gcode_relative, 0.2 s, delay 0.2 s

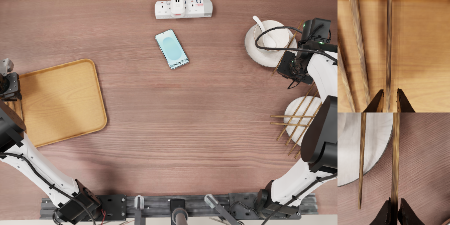R 401 -359 70, 26 -16 -95, -48 -88 1, 5. L 342 514 30, -4 -5 -100, 28 -96 3, 14. Camera 16 18 889, 30 1 -95, -1 -100 -1

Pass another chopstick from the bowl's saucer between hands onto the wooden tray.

T1 G91 G1 X-3.2 Y14.1 Z18.8 A-0.5 B-0.1 C5.5 S0.0
T2 G91 G1 X4.9 Y-23.8 Z6.4 A-0.1 B0.1 C2.5 S25.5
